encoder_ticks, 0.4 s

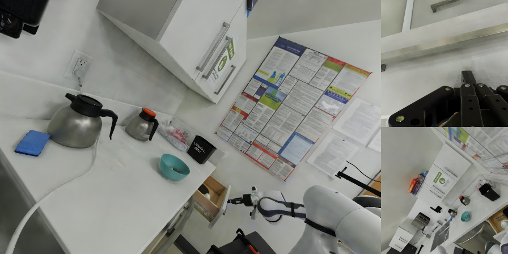R joints 64 -76 -131 -120 -69 172 -34, 428 -408 -66, 64 8 -76, -13 99 0, 1. Camera 73 659 381, 70 -70 -15, -54 -65 53
2775,1186,557,688,1261,4001,1659,1

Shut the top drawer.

2930,1233,499,735,1207,4077,1822,0
